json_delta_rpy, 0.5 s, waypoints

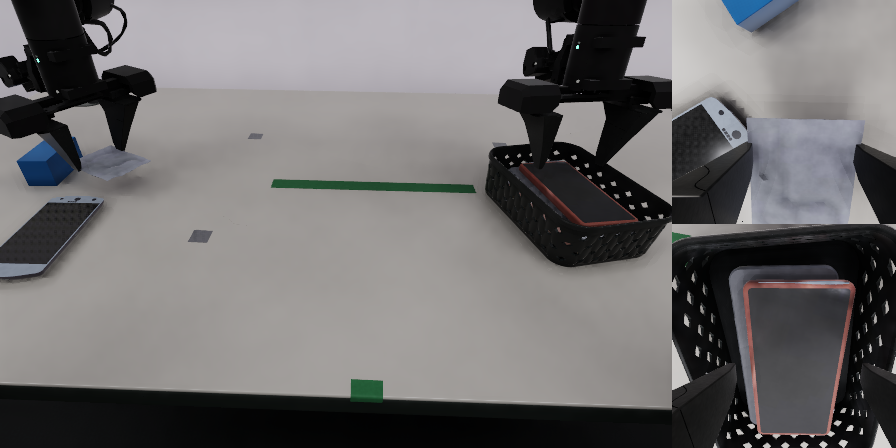R 354 -267 76, -15 -2 -99, 15 -99 -1, 79. L 387 333 55, 1 1 -100, 87 -49 0, 62. Camera -100 10 302, 81 1 -59, 2 -100 1

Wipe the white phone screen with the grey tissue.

{"right": {"position": {"x": -0.1, "y": -0.1, "z": 0.0}, "grip": 1.00}, "left": {"position": {"x": -42.3, "y": 6.8, "z": 2.4}, "rotation": {"roll": 1.0, "pitch": -0.8, "yaw": -22.6}, "grip": 0.73}}
